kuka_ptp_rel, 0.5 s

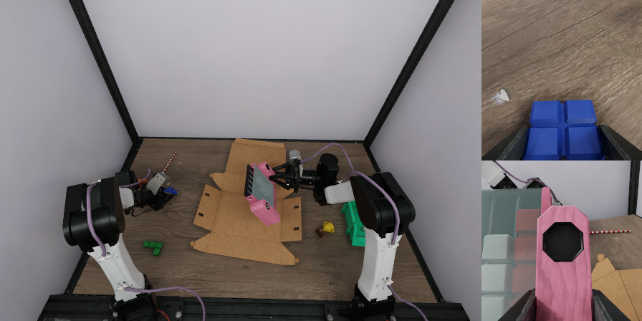R joints 10 119 58 62 -76 7, 401 -65 162, 8 100 0, 99 -7 -12, 30. L joints 19 108 50 4 41 43, 408 339 22, 63 -46 -63, -60 -80 -1, 42. Camera -130 48 804, 68 0 -73, 2 -100 1

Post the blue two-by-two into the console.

R: PTP_REL {A1 0.41, A2 -5.02, A3 0.67, A4 -19.56, A5 1.83, A6 3.48}
R: GRIP(0.0)
L: PTP_REL {A1 0.26, A2 6.79, A3 -4.90, A4 18.28, A5 1.41, A6 -6.66}
L: GRIP(31.4)
